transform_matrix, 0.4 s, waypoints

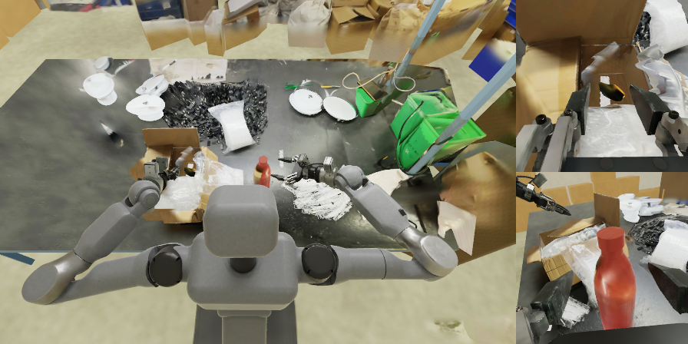R 420 -118 287, 35 88 -31, 93 -37 -1, 84. L 447 321 242, 79 -3 -62, -4 -100 -1, 45. Camera -194 -23 1252, 52 -2 -85, 0 -100 2
right matrix: 0.123 0.930 0.348 0.420 0.288 -0.369 0.884 -0.118 0.950 -0.009 -0.313 0.287; gripper: 0.084
left matrix: 0.616 -0.044 0.786 0.447 -0.032 -0.999 -0.031 0.321 0.787 -0.006 -0.617 0.242; gripper: 0.045

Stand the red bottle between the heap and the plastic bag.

right matrix: 0.120 0.921 0.371 0.413 0.288 -0.390 0.875 -0.149 0.950 0.001 -0.312 0.300; gripper: 0.088
left matrix: 0.617 -0.043 0.786 0.447 -0.031 -0.999 -0.030 0.321 0.787 -0.006 -0.617 0.242
